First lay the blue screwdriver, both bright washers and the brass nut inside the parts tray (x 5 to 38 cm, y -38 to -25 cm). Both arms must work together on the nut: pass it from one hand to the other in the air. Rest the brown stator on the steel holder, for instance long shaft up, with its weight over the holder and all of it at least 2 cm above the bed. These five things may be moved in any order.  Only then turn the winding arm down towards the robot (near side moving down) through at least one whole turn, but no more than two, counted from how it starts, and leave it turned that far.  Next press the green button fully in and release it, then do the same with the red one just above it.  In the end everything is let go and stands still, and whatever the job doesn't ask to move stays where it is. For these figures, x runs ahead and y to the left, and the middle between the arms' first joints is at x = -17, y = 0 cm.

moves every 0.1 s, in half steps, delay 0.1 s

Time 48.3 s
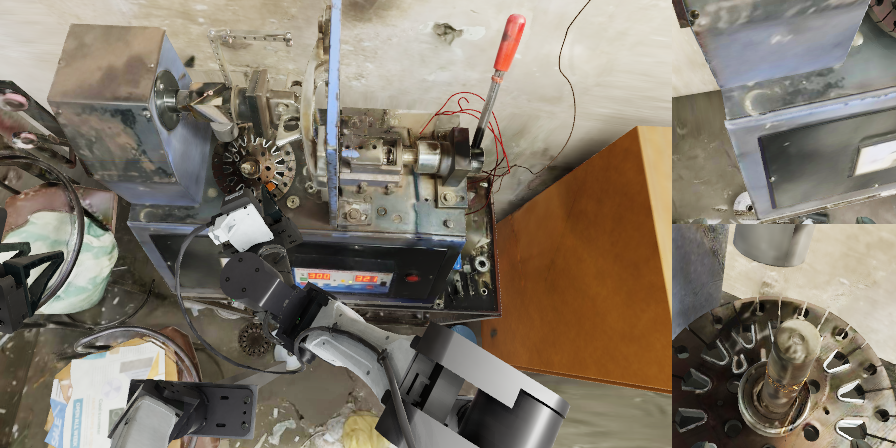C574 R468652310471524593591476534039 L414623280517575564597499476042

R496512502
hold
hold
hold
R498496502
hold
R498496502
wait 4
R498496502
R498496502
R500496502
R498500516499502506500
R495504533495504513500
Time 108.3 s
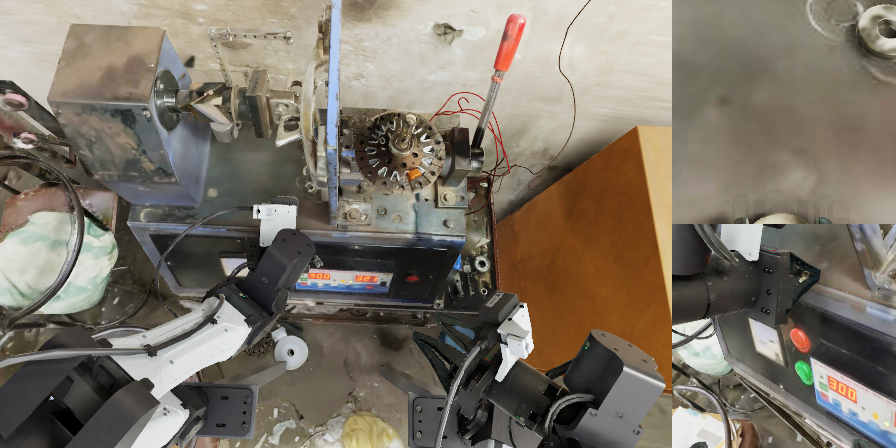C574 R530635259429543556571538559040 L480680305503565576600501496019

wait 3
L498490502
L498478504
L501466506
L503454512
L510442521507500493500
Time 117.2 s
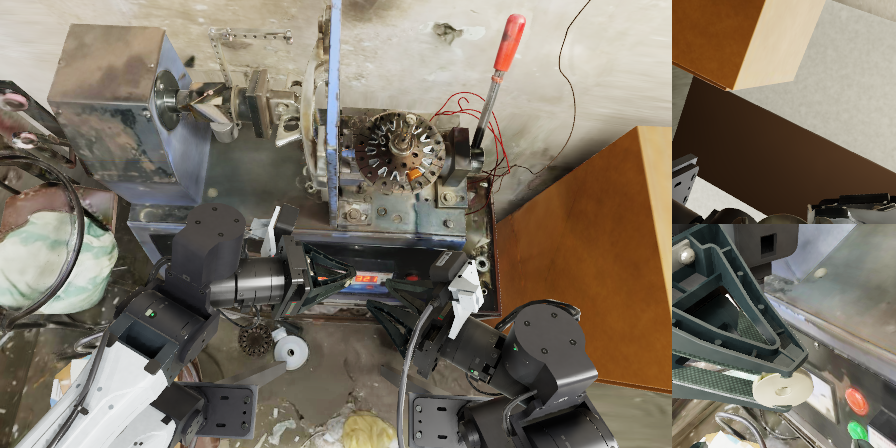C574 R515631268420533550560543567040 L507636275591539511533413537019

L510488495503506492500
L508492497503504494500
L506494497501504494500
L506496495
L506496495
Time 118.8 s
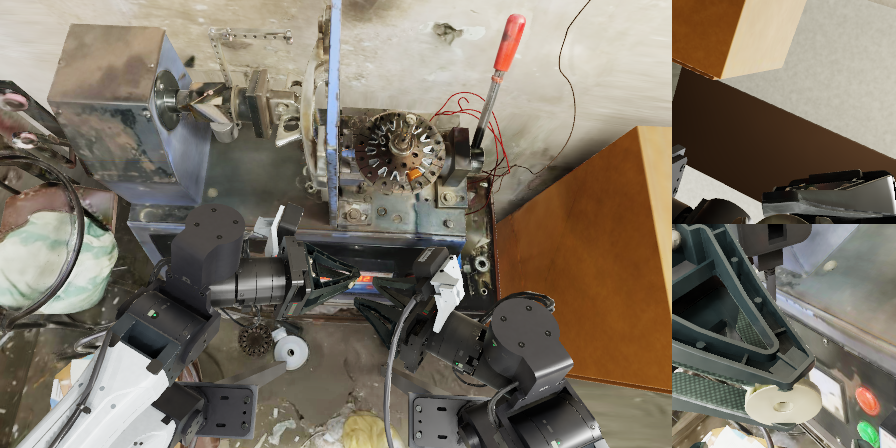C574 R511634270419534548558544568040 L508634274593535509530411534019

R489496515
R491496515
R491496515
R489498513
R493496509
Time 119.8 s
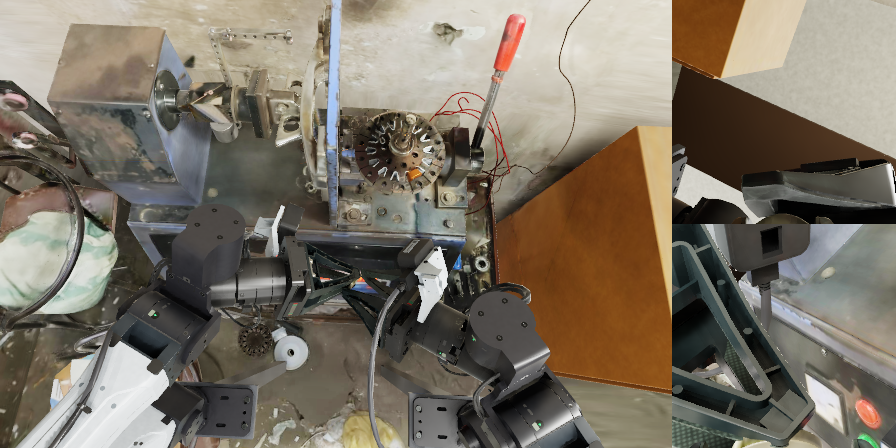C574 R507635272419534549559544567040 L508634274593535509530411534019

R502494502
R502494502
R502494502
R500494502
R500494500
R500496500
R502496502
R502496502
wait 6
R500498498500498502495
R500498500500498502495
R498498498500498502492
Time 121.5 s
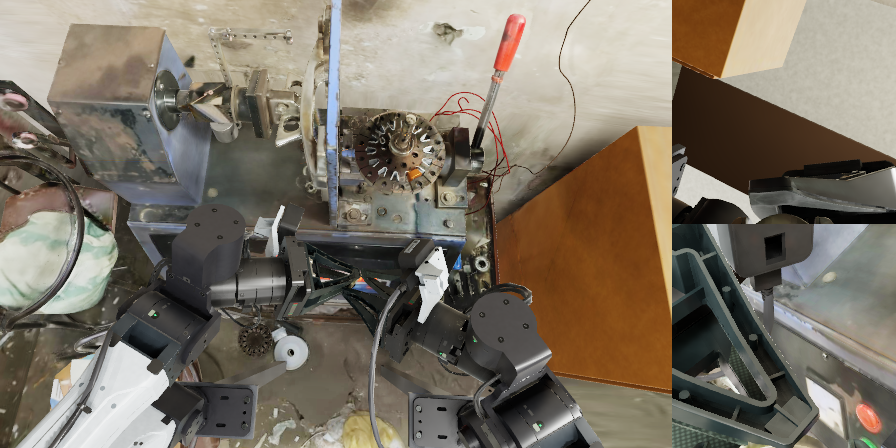C574 R507634272419533549559544568037 L508634274593535509530411534019

R498500498500498500492
R498500498500498500492
R500502498500498500492
R500502498500498500492
R498502498500498500492
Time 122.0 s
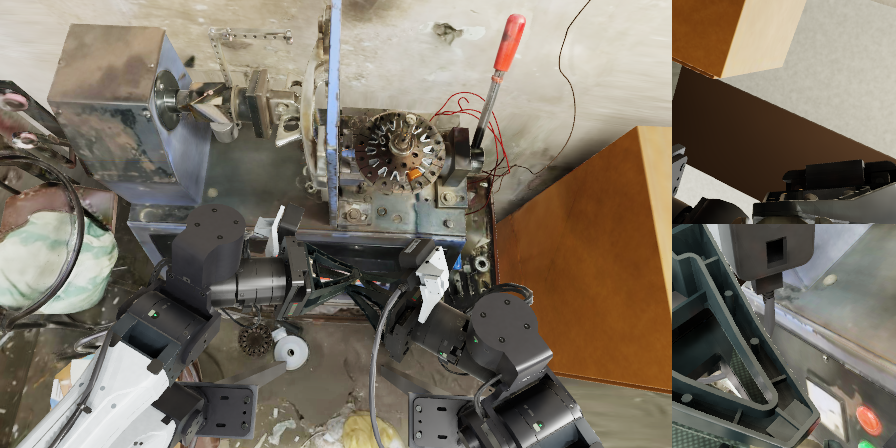C574 R507634272419532549559544568023 L508634274593535509530411534019

R498502498500498500492
R498500498500498500492
R498500498500498500495
R498500498500498500495
R498500498500498500506
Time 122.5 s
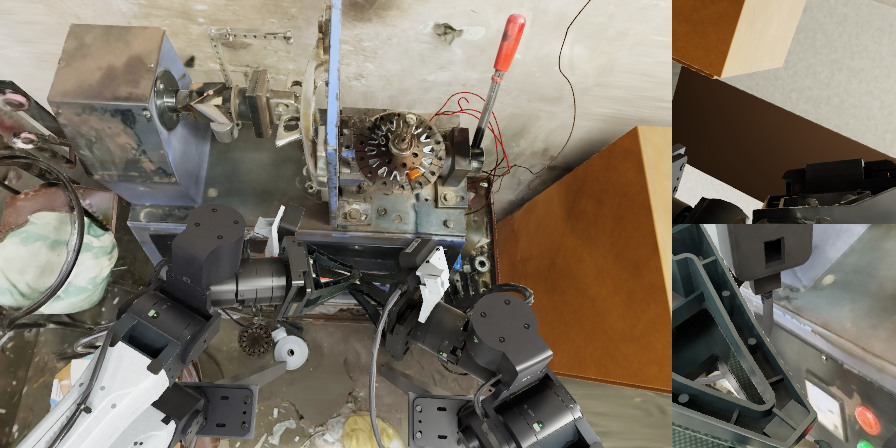C574 R508634273419532549559544568019 L508634274593535509530411534019

hold
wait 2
L500500500500500502521
L500500500500500502521
L500500500500500500513
hold
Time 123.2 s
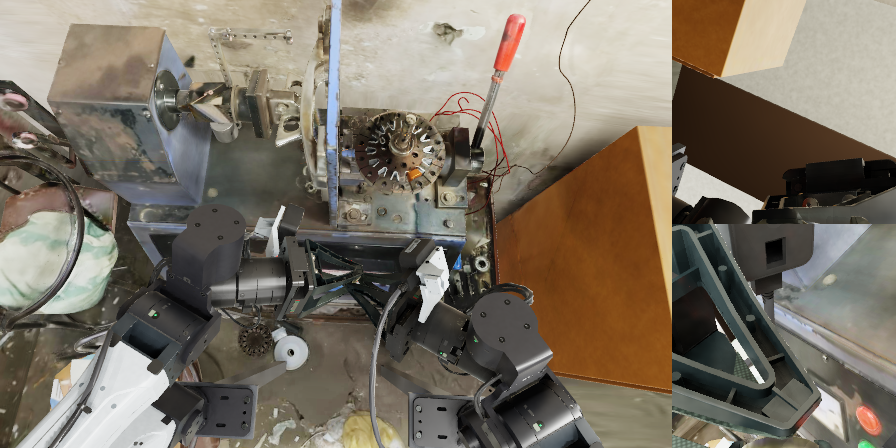C574 R508634272419532549559544568019 L509634274593535509530411534039

hold
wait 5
R525494486 L474488500502500502500
R550490473 L450474499502498504500
R574502473499504490500 L434460500515498513500
R578516472496504482500 L434446500528500519500
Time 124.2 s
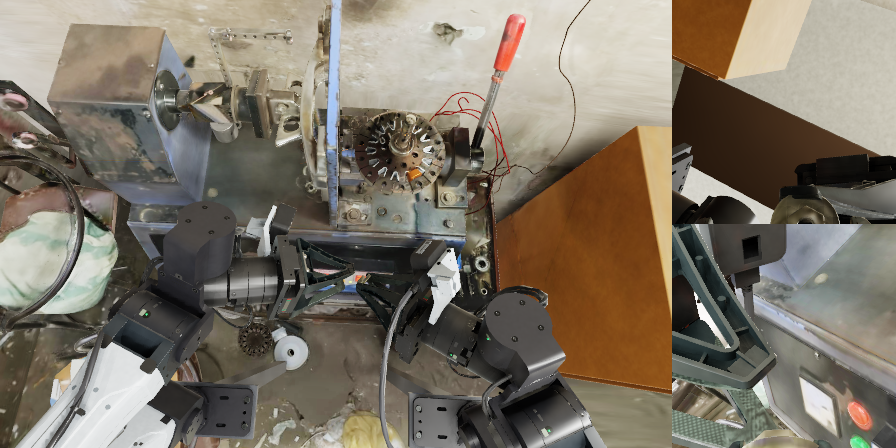C574 R515632272421531553562542567019 L503633276592537512531411535039

R570536479491502473500 L445450497535502527495
R567552484487502467500 L449466497535500533495
R563556488489500465500 L452480499534498539492
R563558490488500463500 L448482507536494541492
R566554494490502463500 L447480513540492542492
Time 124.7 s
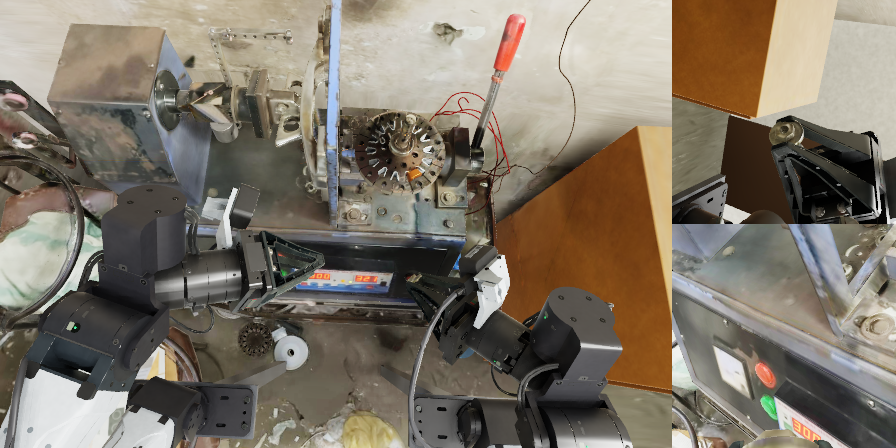C574 R531640274435547559575531558019 L495623277586546521544411514029

R564550494492502463500 L445478515542490542492
R566548498494504462500 L445476515542490542492
R570548499496506460500 L446474519542490542492
R575550503494510460500 L444470521542488542492
R575550505494512460500 L444468523542488544492
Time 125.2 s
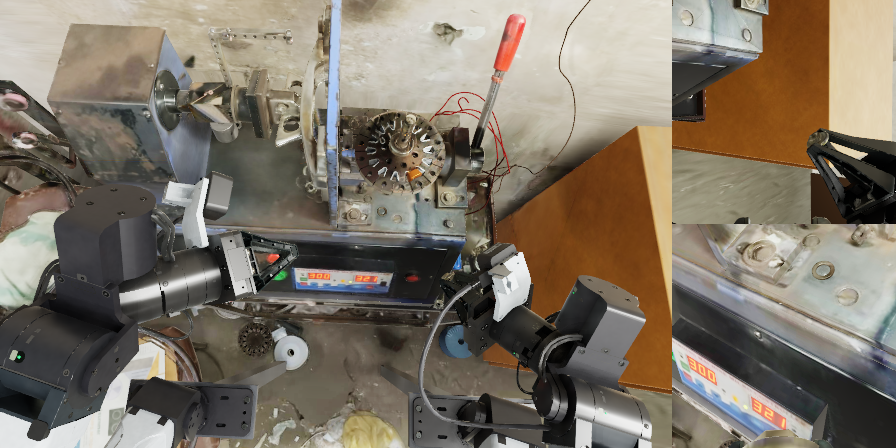C574 R543648276449560562583516553019 L488619280575555536560420497017

R573556505491514465500 L444464525542488544494
R575560507491516467500 L445462529541490546495
R575568507487520473500 L445458531539490547495
R575570507488522475500 L445456535537490549495
R571570507488524479500 L448454541535490551500
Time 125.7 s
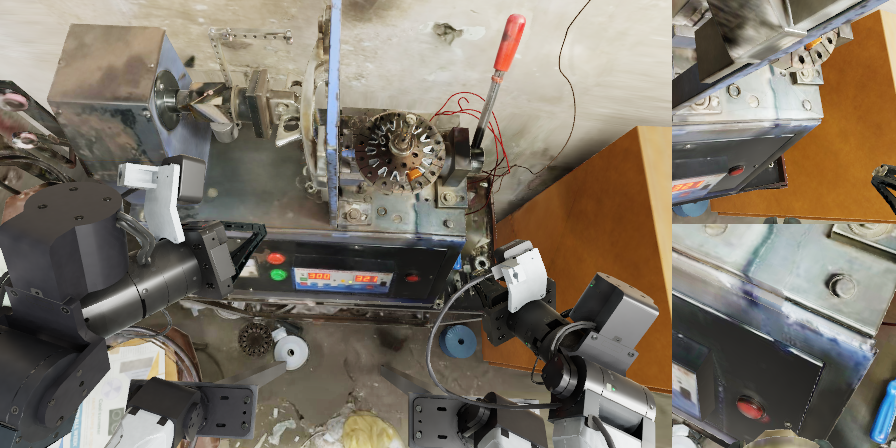C574 R558659279471572563591500542019 L480611286558560555579441482000

R571568509488526481500 L450454543533490553500
R569568511487530485500 L456448548527492556500
R569568511487532489500 L457444554523492556500
R567570512487536493500 L461440558517490557500
R567570512490538497500 L461444558513490557500
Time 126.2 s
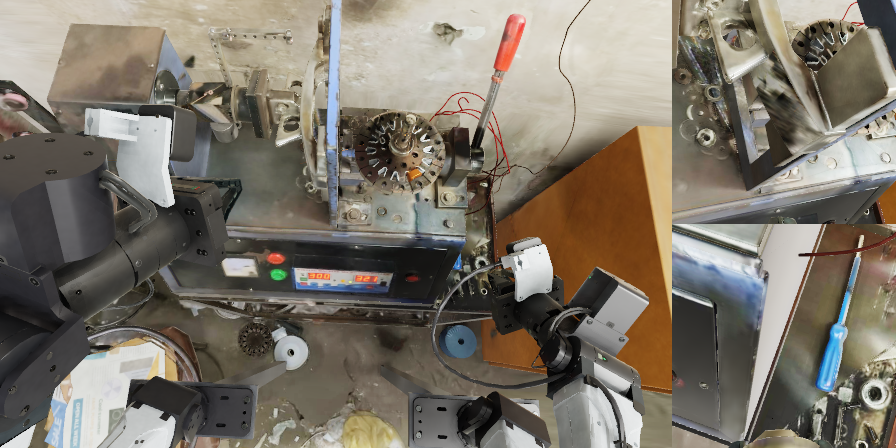C574 R570674281485579559596497528019 L476601297539564566592469476000

R563572512490538499500 L461446554512490557500
R562568516492538499500 L459446552510490557500
R558570517492536499500 L463466530506490546500
R556570517492534499500 L467486509503492532500
R552572517494532499500 L469502491498494520500
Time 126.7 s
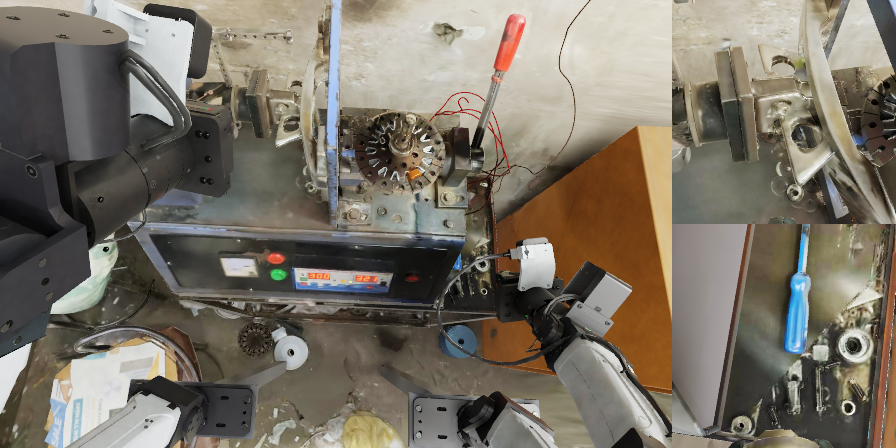C574 R579690284495584553600500510019 L474592307521567571597494477000

R548574518494528499500 L475498490499494514500
R542574518496524496500 L479494492501496510500
R542572522498522496500 L482490496503496510500
R541568528499518494500 L484490496503496508500
R539568532501514494500 L484490496503496508500
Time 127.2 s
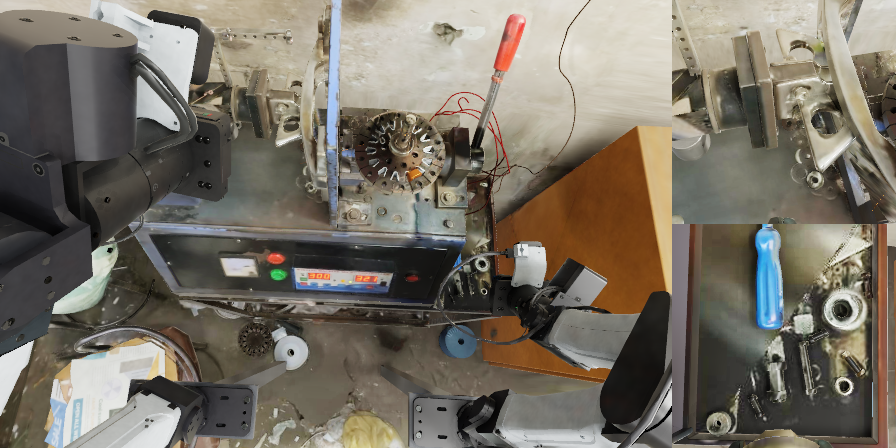C574 R584706285498588548600502500019 L472593307519569570597497477000

R531572529501510494500 L484490496503496508500
R524576524500508496500 L484490496503496508500
R520578520498506496500 L484488496503496506500
R518578520496506496500 L484488496503496506500
R514580521496504498500 L484488496503496506500
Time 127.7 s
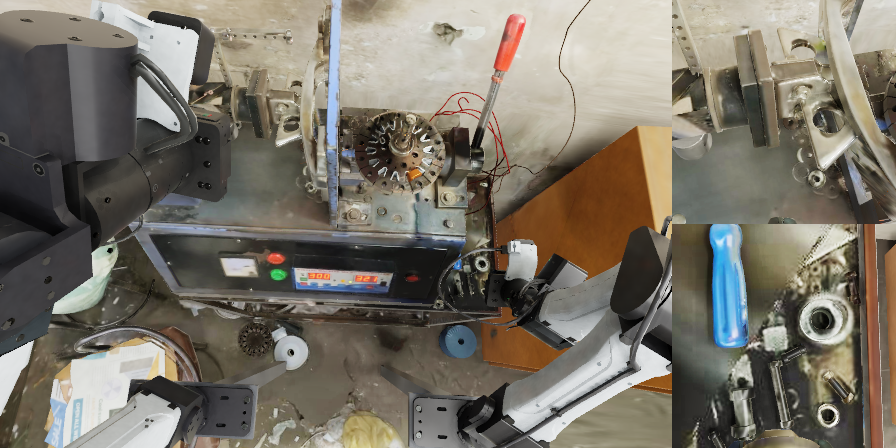C574 R589723290501588547600500497019 L472593307519569570597497477000

R510582517494504499500 L485488495503496506500
R506584518490504501500 L485488495503496506500
R504584518486504501500 L488490497503496506500
R501578528480504502500 L488494499503496506500
R497576530474504502500 L488494499503496506500
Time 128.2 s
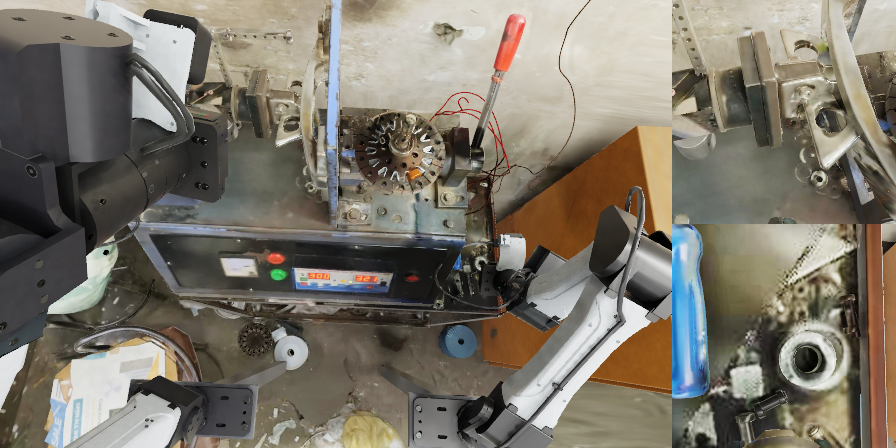C574 R592739299503589546600498498019 L472592306518569570597498477000

R491568531466506505500 L488494499502496504500
R485564528461506508500 L490494499
R481560514457508508500 L490494499
R480560500455510510500 L490494499
R480558478457510510500 L490494499
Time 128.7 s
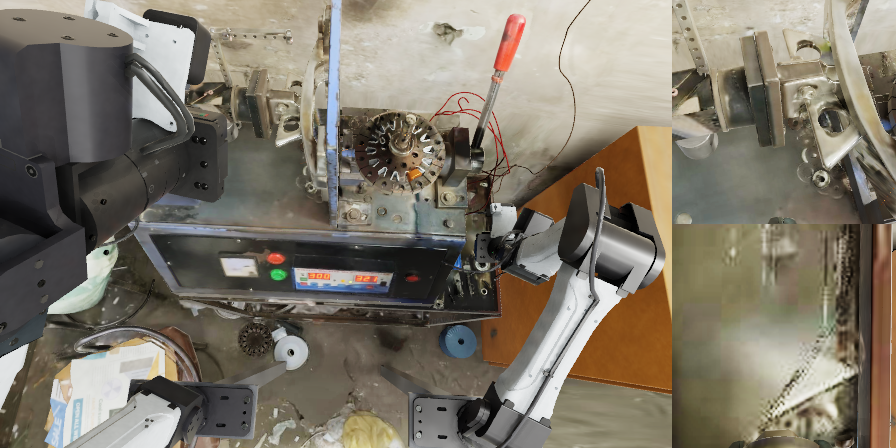C574 R593745316504591541600496500019 L472592306518569570597498478000

R480558462461510510500 L490494499
R481556454467508507500 L490494499
R482552458471508507500 L492494499
R484540461476506504500 L494496499
R487534465480506504500 L496496498
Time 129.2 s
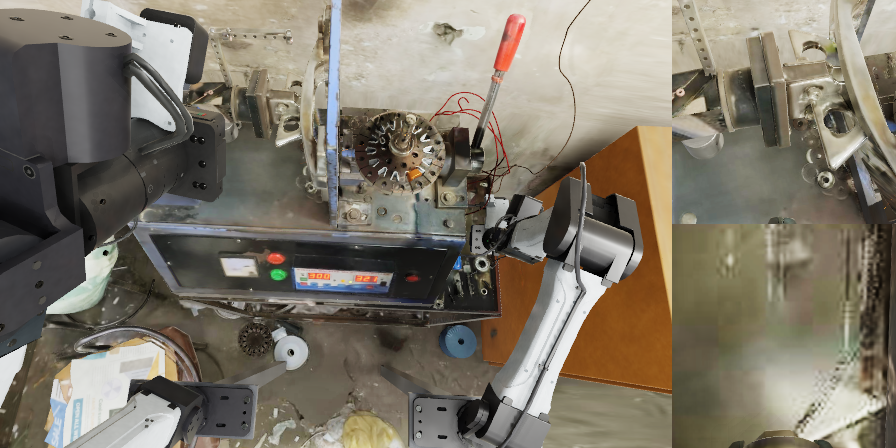C574 R593752319502595531600498498019 L471592306516569571598499479000

R487532469482506504500 L496498498
R489536471482506504500 L498498498
R487538471484504504500
R487538469484504504500
R487532467484504504500
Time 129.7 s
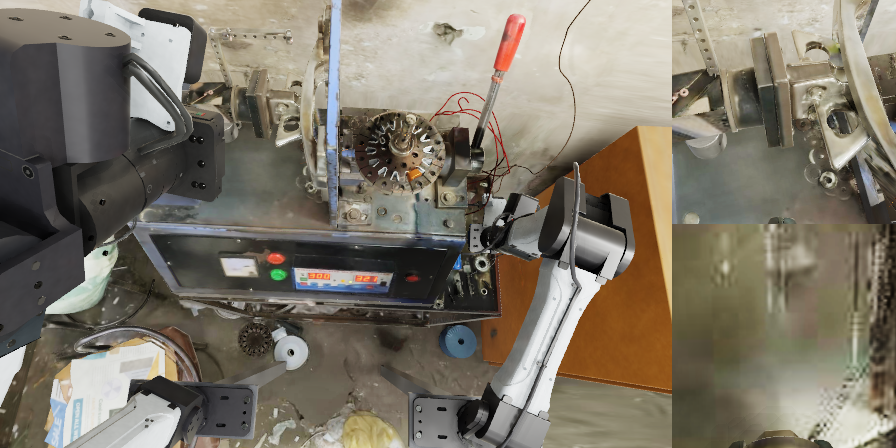C574 R593755320502596529600499498019 L471592306516569571598499479000

R489526469484504504500
R489520469484504504500
R489518469484504504500
R487520467484504504500
R487520465484504504500
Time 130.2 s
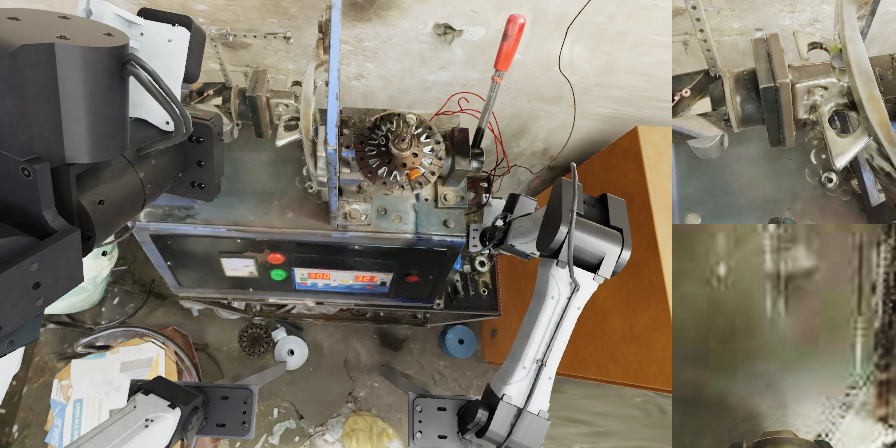C574 R593756320502596529600499498019 L471592306515569571598500479000

R487520465484504504500
R487520467486504503500
R487520467486504503500
R487520467486504503500
R487520467486504503500
R487520467486504503500
R489518469486504501500
R492512475488504501500
R497504486494502501500
R501500494
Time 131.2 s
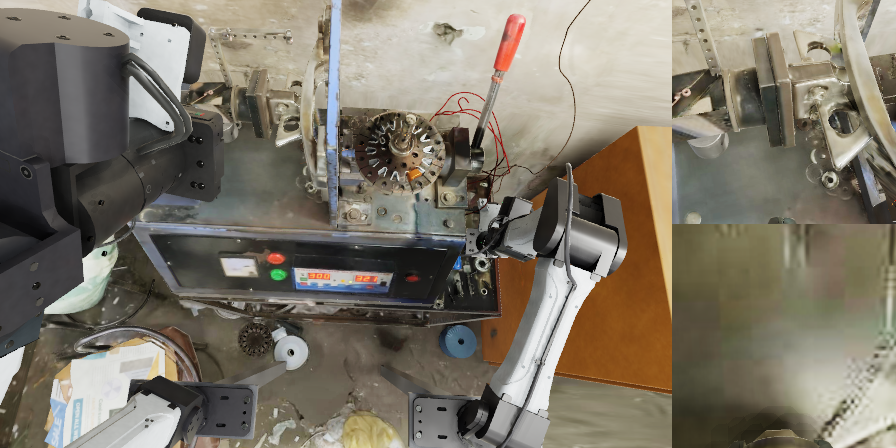C574 R591758316501597524600500497019 L471592306515569571598500479000

R502500496
R502500496
R502500496
R502500496
R502500496
R502500496
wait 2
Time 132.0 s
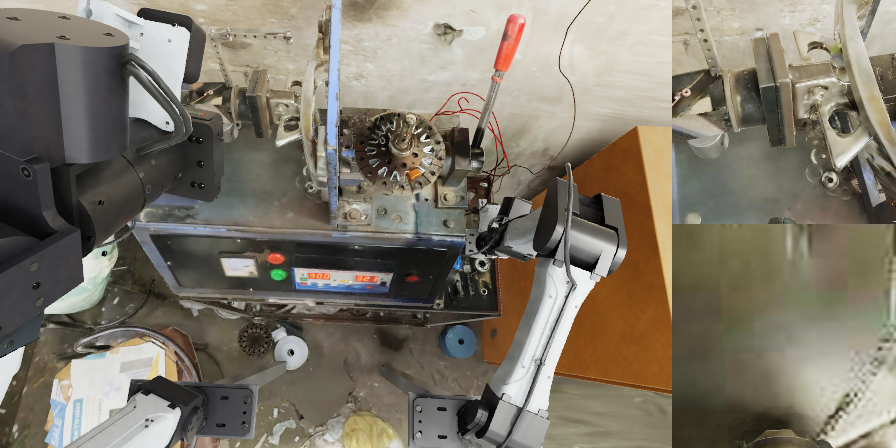C574 R591759316501597523600500496019 L471592306515569571598500479000

hold
R500500500500500500515
R500500502500500500515
R500500502500500500510
hold
hold
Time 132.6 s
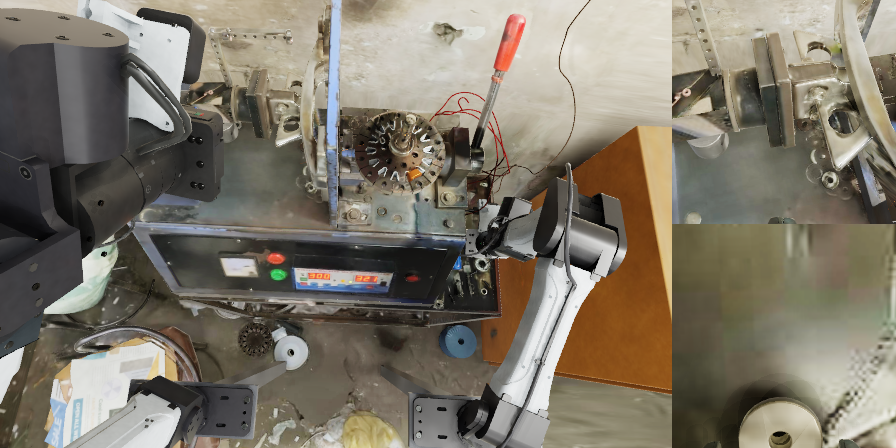C574 R591759316501597523600500496033 L471591306515568571598500479000

hold
R503458488504500500500
R505416471506500499500
R504406453516500498500
R515406468534500497500
R522422482548498493500
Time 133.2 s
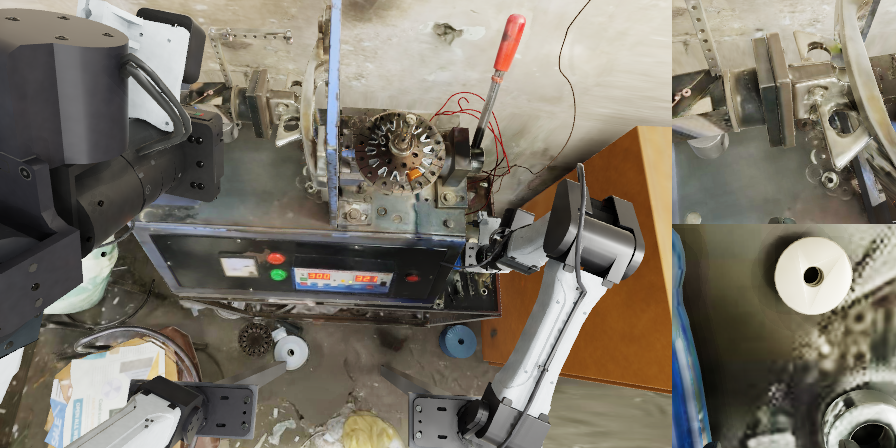C574 R588750303500598521600502494033 L471591306515568571598500479000

R515436472548494493500
R508420479550492493500
R509396491553490491500
R511360513553490489500
R512340523549488487500
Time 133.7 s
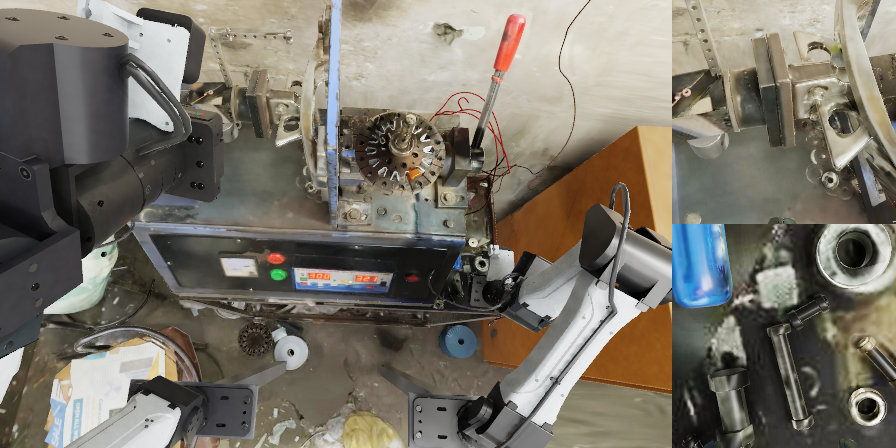C574 R586741286499594534600504492033 L471591306515568571598500479000

R507328527543486488500
R498330518535486491500
R478342502528488495500
R456356486518490500500
R431378476513490505500
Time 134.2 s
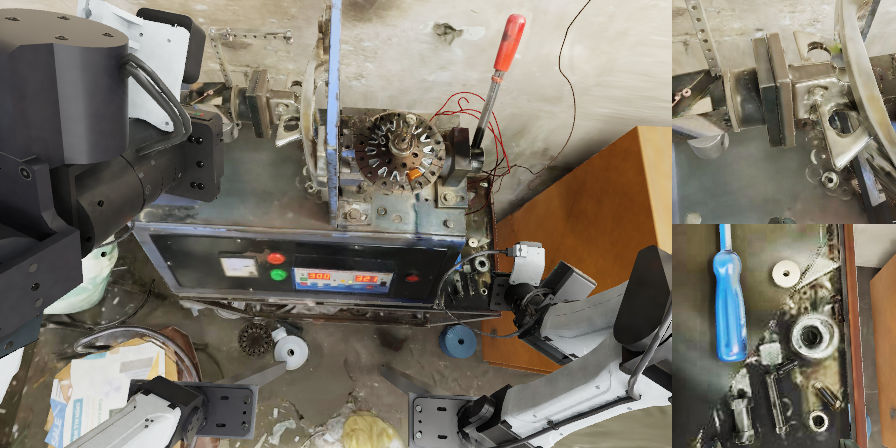C574 R587709288505584555600497495033 L471591306515568571598500479000

R417394474507490507500
R407422475503492510500
R411444472499498512500
R417466470495502511500
R421474471493506509500
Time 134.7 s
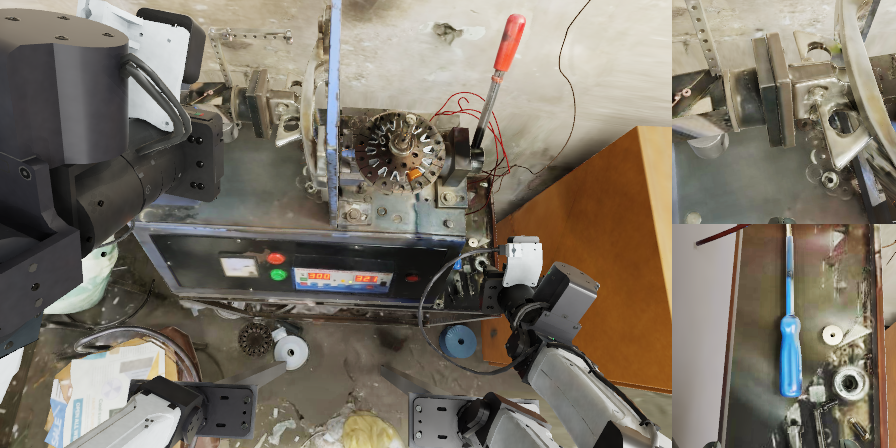C574 R573687287501577564600496503033 L471591306515568571598500479000

R424474479497508506500
R428472485498510504500
R432472486500512502500
R439468492502514502500
R442460502506516501500
